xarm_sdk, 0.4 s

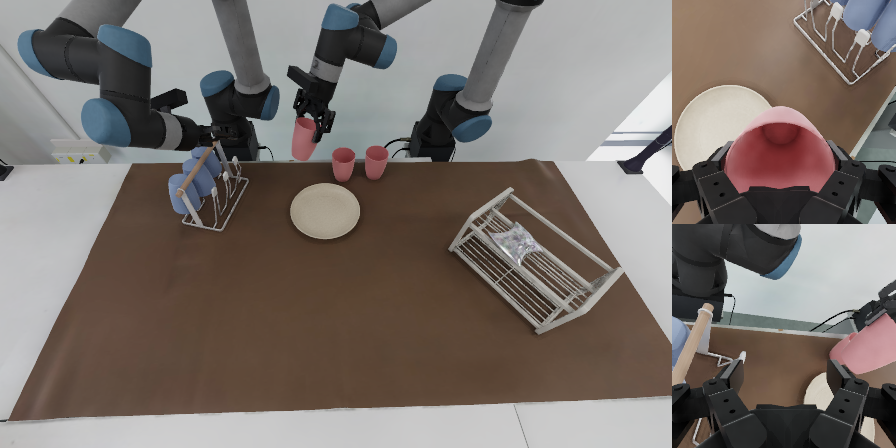R 356 -310 277, -65 38 -66, 13 91 40, 74. L 289 -90 246, 24 -32 -92, -79 -61 0, 74. Camera 985 -38 801, -57 3 -82, 3 100 2
right.set_servo_cartesian([355.9, -309.7, 277.4, 148.6, -39.5, -166.8])
right.set_gripper_position(735)
left.set_servo_cartesian([288.8, -89.9, 245.9, 180.0, -23.5, -52.4])
left.set_gripper_position(744)

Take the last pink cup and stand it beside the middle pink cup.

right.set_servo_cartesian([288.5, -401.1, 264.8, 158.2, -4.8, -151.4])
left.set_servo_cartesian([238.6, -89.2, 142.5, 180.3, 0.4, -51.9])
left.set_gripper_position(345)
